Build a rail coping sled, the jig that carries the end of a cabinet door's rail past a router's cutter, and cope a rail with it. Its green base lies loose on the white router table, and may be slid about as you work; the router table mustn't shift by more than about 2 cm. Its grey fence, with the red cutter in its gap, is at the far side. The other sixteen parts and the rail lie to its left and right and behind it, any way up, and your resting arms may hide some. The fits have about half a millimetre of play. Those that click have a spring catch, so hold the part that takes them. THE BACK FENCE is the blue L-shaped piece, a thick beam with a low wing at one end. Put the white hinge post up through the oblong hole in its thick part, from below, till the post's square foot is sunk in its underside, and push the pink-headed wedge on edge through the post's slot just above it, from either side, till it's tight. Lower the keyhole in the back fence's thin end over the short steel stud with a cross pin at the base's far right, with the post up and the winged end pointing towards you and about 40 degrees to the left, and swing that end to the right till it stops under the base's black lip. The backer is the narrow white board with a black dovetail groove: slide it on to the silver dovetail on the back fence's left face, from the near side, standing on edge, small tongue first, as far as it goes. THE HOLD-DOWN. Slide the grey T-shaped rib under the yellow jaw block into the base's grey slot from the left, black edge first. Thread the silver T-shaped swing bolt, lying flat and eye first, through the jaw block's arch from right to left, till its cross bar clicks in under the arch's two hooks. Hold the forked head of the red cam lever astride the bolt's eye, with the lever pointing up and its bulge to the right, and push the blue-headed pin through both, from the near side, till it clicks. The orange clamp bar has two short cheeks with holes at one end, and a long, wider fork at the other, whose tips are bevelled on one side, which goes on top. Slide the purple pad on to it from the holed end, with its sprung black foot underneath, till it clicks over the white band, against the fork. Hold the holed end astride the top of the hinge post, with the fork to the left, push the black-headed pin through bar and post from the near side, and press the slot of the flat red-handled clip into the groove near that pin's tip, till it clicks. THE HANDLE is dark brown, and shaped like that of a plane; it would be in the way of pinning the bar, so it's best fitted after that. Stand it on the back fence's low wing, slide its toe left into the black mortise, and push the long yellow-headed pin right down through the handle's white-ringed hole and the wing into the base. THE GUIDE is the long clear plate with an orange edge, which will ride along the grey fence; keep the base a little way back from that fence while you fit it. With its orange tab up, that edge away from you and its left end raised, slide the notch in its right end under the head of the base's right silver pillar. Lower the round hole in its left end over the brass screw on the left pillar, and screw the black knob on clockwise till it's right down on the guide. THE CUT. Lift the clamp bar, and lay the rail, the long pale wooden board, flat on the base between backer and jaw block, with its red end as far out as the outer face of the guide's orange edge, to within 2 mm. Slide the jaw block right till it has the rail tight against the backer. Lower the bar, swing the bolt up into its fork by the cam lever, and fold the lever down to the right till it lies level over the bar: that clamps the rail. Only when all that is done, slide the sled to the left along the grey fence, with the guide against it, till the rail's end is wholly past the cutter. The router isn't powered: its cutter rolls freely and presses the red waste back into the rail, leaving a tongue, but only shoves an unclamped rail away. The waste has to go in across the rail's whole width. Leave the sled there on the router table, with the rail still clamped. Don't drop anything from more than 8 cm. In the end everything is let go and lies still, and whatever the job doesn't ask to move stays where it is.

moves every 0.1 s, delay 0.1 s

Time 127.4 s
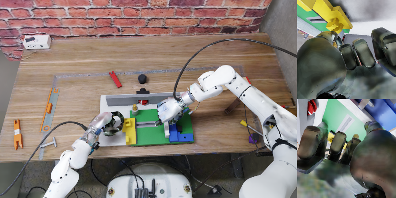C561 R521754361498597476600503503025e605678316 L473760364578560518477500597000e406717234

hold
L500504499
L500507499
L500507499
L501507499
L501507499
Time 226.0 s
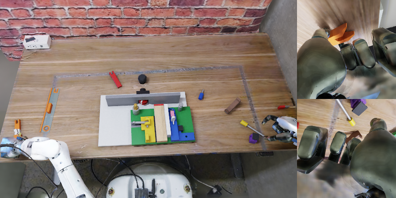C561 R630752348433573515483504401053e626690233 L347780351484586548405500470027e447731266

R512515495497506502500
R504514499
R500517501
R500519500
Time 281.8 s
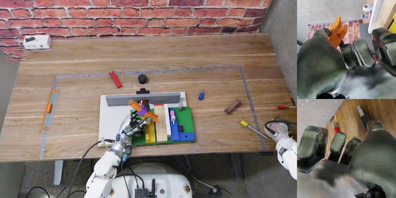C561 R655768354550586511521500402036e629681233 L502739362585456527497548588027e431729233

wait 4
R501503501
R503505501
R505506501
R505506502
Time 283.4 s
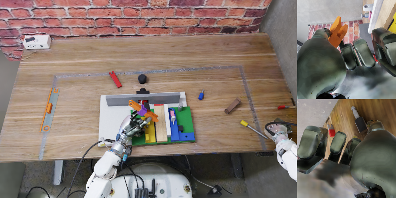C561 R657775354549587510520500402036e629683236 L502739362585456527497548588027e431729233

R505506502
R503504501
R504503501
R504503502
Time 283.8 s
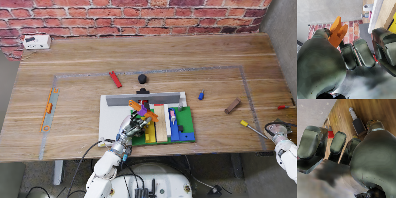C561 R659778354549586510519500402036e629685237 L502739362585456527497548588027e431729233

R504503502
R503503502
R500500500
R500500500
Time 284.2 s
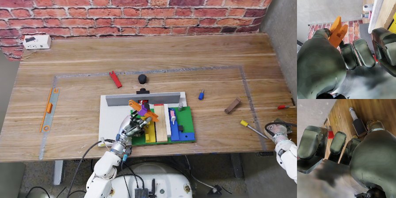C561 R659779355550586511519501402036e629685238 L502739362585456527497548588027e431729233

hold
hold
R501500500500500500492
R501500500500500500492
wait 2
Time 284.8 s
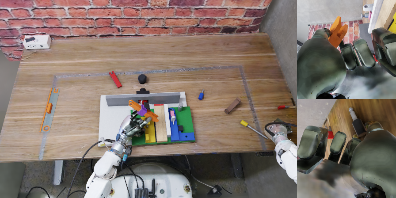C561 R659779355550586510519501402027e629685238 L502739362585456527497548588027e431729233

hold
hold
R500501501500500500474
R500501500500500500474
R500501500500500500487
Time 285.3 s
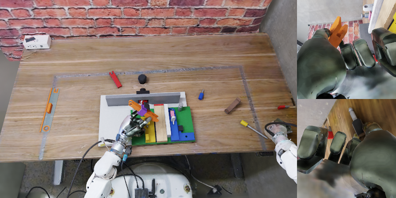C561 R659779355550586510519501402017e629685238 L502739362585456527497548588027e430729233

R500501500500500500487
R500501500500500500487
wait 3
R500493499 L500490500500502508490
R500486499 L501481501501503516490
R500480501 L498472502503504518490
R500478502 L499473501503505518490
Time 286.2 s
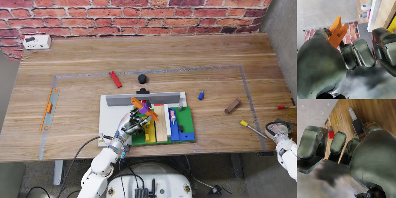C561 R659776355549586510519500402017e629684237 L503735363592469525493548587026e424727233

R501478501 L500477501503505519490
R501479501 L500477502503504520490
R489481493501496501490 L500481502503504518490
R476483487502492501490 L500483502503504516490
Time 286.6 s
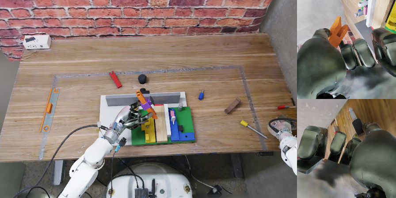C561 R658768355549586511521501402017e629681234 L503729363598494518486544588026e413723238

R478488486501493501490 L500489502502503512490
R477489487501493501490 L500489502502503512490
R473486487501492501490 L500492502502503515490
R476489488501493501490 L501491501502503512490
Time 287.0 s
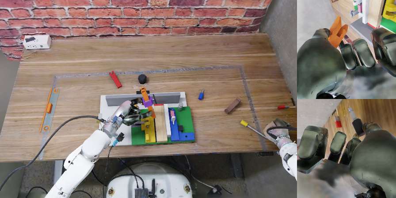C561 R649764349546587517531503405017e628678225 L503726363598514514482541589026e407720247

R476488490501492501490 L502491501502503512490
R471488489501491502490 L502494501502503514490
R475490491501492501490 L502492501503503512490
R475491492501492501490 L503493501502504512490
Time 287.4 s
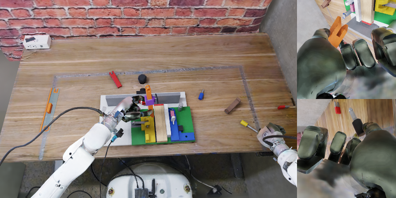C561 R638760345542588524542504409017e627674218 L503724364594531511478536591026e403717257

R470491492502490502490 L502496501501504515490
R474492494501492501490 L502494502502503512490
R474493493501492501490 L503493502503504512490
R469492494502490501490 L502498501502504514490
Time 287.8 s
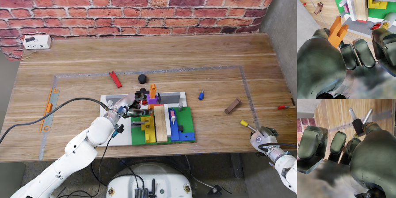C561 R627757342536588530553507415017e626671214 L503723364588547507476532592026e401712270

R473494494501492501490 L502497501502503512490
R473494496501492502490 L503497501502504512490
R469493496501490502490 L502499501501504515490
R473495496501491501490 L502498502502503513490
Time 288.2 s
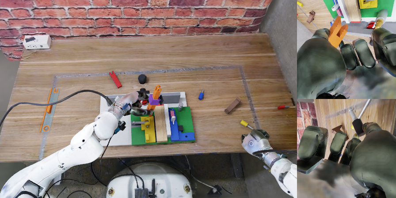C561 R615755339530588536563510423017e625669211 L504724364578562503475527593026e400704284

R473495497501491501490 L500497504503503513490
R468494497501490501490 L496498509504502516490
R472495498501491501490 L494496512504502514490e502435544
R471496499501491502490e500502500 L496497511504503514490e510440537
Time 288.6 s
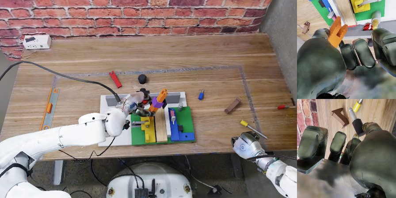C561 R603753338523588541573512432017e625667210 L505725363566575499475523594026e398682303

R468496499501490502490e500503502 L497501507503503516490
R471495501502491502490 L499500506503503514490
R471496502502491501490 L499500507503503513490
R467497502502490501490 L499504505502503515490
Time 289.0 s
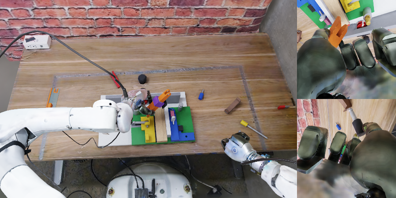C561 R592752337516588544580515442017e625668212 L505726364551586498475517595026e404663316

R470496502501491502490 L499503505502503513490e528458520
R470497502501491502490 L499503507503503513490
R466498503502489501490 L499506505503503515490
R470498503502491501490 L500505504502503513490e535465512
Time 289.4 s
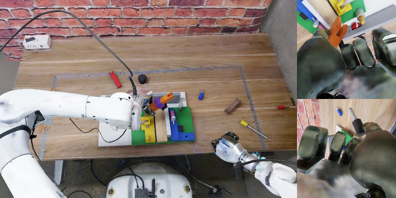C561 R580752337508588547587517454017e627668216 L505728365534594497476512596026e415648324

R471498504501491502490 L500505506502503513490e537466508
R467498505501490502490 L499507505502503515490
R472499505501491501490 L500507503502502512490
R472500506502491502490 L500508504502502513490e540477501
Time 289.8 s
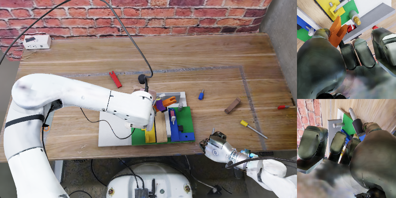C561 R567751338499587549592520466017e630669223 L505731365515599496479507598026e431636328

R468500508502490502490e505508524 L499511504502503515490e548474499
R473500506501492501490 L500508505502503512490
R472501507501491501490 L499510505502503513490
R468503509502490502490 L499515504502503515490e550490492
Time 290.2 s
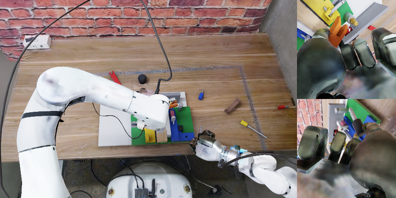C561 R555752339491586549595522479017e631671232 L505736366497600497482502598026e447629328

R473502509502492502490 L501513502502503512490
R475504510501492501490e501509528 L499514504502503512490
R474505512501492501490e501511531 L499518504501503513490e544502488
R475504513501492501490 L500518502501502513490e544502485
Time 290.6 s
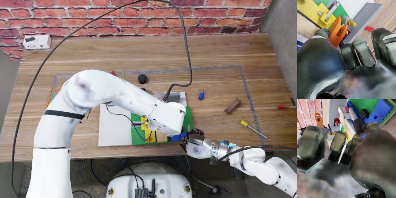C561 R544753343483585549596525491017e633673243 L506742366479598498486499599026e463628326

R486502508501495501490 L499508504502501508490
R490503507501497501490e498513509 L499506504502501506490
R488503507501497501490e497520506 L499508503501501506490e524498487
R487501508501496501490 L500510500500502506490e526497485
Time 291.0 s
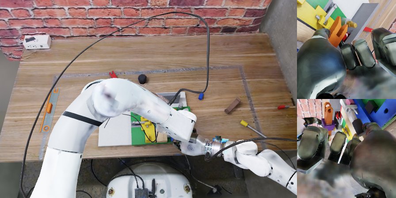C561 R537755345478585548597526498017e632676252 L506746367468595499488497599026e475629322

R489500507501497501490 L499505504501502505490
R492501505500498500490e494521499 L499503505502501504490
R493501504500498500490e492526494 L500505502501500503490
R492498506501498501490 L500506500500501503490e511505494
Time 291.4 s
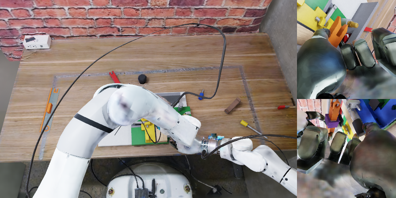C561 R534756347476585547597526502017e631682254 L506749367462592501491495599026e482630319

R493498506 L499506500500501503490e507507497
R493500505501498501490e494516501 L500505502501501504490
R496500503e495514498 L499503501
R498499503 L501504496
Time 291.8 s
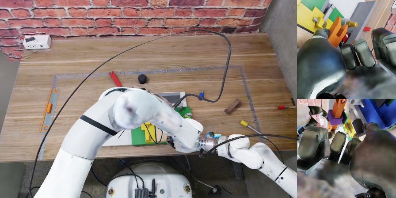C561 R531756348474584547596527505017e629688254 L505750368457590502492494600026e485633318

R500498502 L501502498
hold
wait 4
L500499499499499500490
L500499498
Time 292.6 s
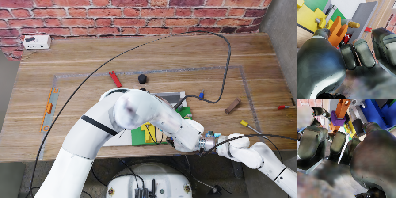C561 R531756349473584548596527505017e628689254 L506751367457590501492495600026e485634318

hold
hold
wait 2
L499499501499500501490
hold
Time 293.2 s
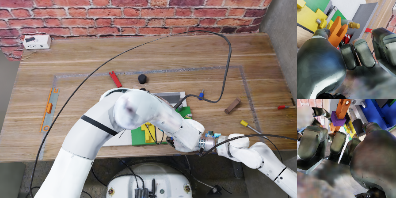C561 R531756349473584548596527505017e628689254 L506751367457590500491496600026e485634318

hold
hold
hold
hold
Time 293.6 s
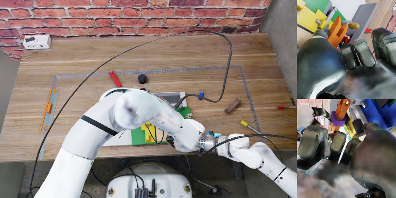C561 R531756349473584548596527505017e628689254 L506751367457590500491496600026e485634318

hold
hold
L500503500
L500505500
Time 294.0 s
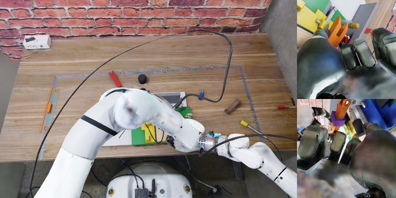C561 R531756349473584548596527505017e628689254 L506751367457590500491496600026e485634318

L499505500
L499504501500500499490
L500503499
L500503498
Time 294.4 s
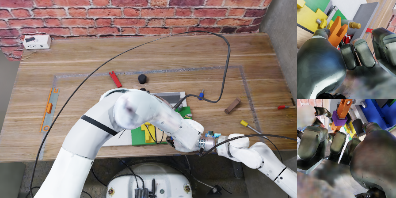C561 R531756349473584548596527505017e628689254 L506752367457590500492496600026e485635319

L500503499
L499503501
L499503501
L499503499
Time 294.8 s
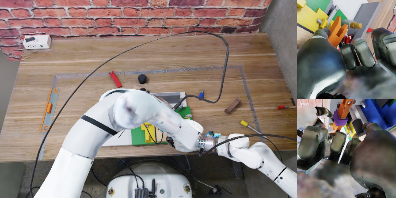C561 R531756349473584548596527505017e628689254 L506753367457591500492496600026e484636319

L499505499500500499490
L499507499e501500499
L499507499e502499498
L500505501500500499490
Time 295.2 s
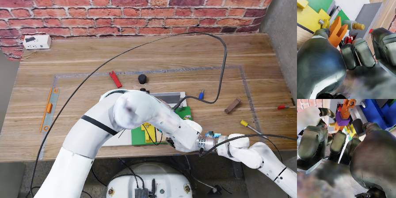C561 R531756349473584548596527505017e628689254 L505755367458591500491497600026e484637319

L500507500
L499507499
L499504499
hold
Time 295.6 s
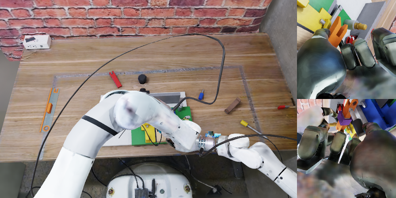C561 R531756349473584548596527505017e628689254 L505757367459591500492497600026e484638320

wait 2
R501503501
R501506502
R502508503
R502507503
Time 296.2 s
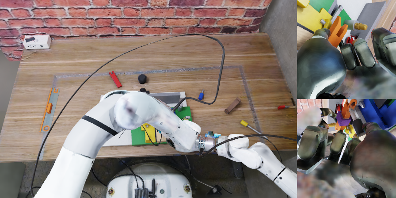C561 R531758349474584548596527505017e628690254 L505757367459591500492497600026e484638320

R502507504500501499490e496510498
R501504503e496509498
hold
R501499502
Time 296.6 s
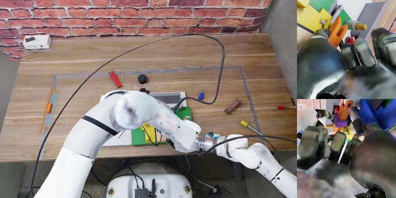C561 R531760349474584547596527505017e627693253 L505757367459591500491497600026e484638320

hold
hold
R501500501502501501490
R502501500503501501490
R501502498
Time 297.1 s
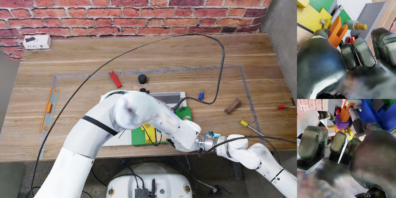C561 R532759350474583550596527504017e627693253 L505757367459591500491497600026e484638320

hold
hold
hold
R500500502
R500500504
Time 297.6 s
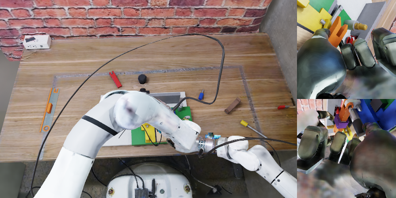C561 R532760350474583550596527504017e626693252 L505757367459591500491497600026e484638320

R499500505500500501490
R499500505
R500501505
R500500506
